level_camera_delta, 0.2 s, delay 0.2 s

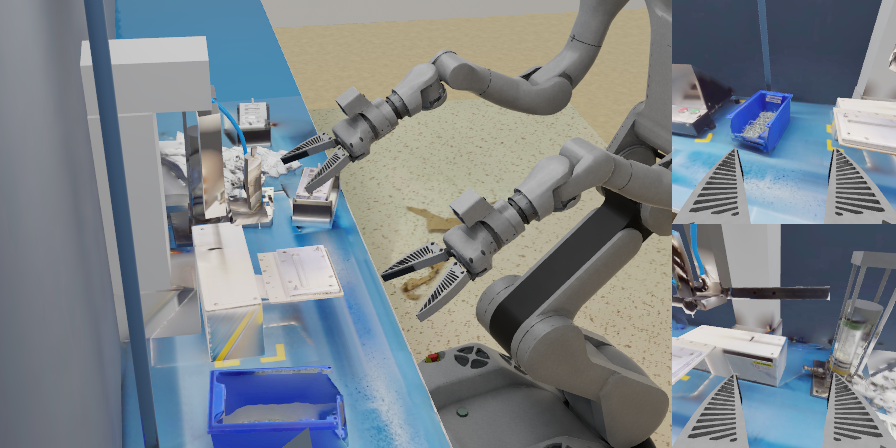R -81 951 1775, -82 44 -36, -42 -3 91, 119. L 118 957 1344, -81 46 -38, -42 1 91, 119. Base. Camera 1143, 0 52 86, 100 0 0

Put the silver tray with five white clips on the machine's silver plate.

R500500500 L500500500 B519498518
